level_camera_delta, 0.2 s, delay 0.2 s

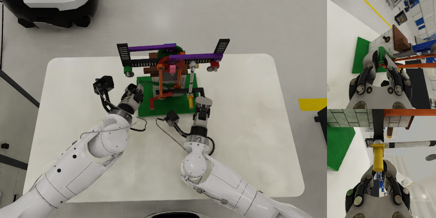R 143 784 369, 19 1 98, 3 -100 0, 14. L -85 732 391, 29 35 89, 70 -71 6, 15. Camera 897, 0 92 39, 100 0 0

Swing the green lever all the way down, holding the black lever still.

R498519500498500517493 L500500500500500500493
